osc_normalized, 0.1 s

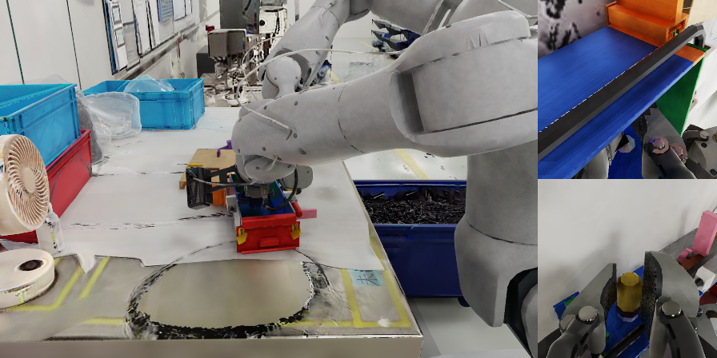R 376 -47 39, -11 68 -72, -13 71 69, 16. L 469 -34 38, 13 -74 -66, 11 -65 75, 0. Camera 447 791 400, -2 -93 -38, -100 2 0

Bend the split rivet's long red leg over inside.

[0.000, 0.000, 0.000, 0.000, 0.000, 0.000, 1.00, -0.013, 0.002, -0.005, 0.000, 0.000, 0.000, 1.00]
